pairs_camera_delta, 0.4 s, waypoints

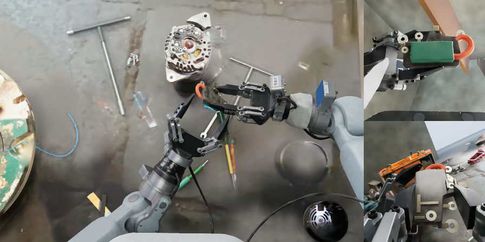R 72 -52 1111, -99 -16 0, 13 -81 57, 43. L 66 -35 1109, 53 -84 -13, -78 -43 -46, 100. Camera 1456, 0 -22 -97

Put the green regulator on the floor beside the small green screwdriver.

R: position x=+0 y=-1 z=-2 rotation rx=+0.1 ry=-0.1 rz=+0.1 grip=-43 | L: position x=+0 y=+0 z=+1 rotation rx=+0.0 ry=-0.2 rz=+0.1 grip=-3
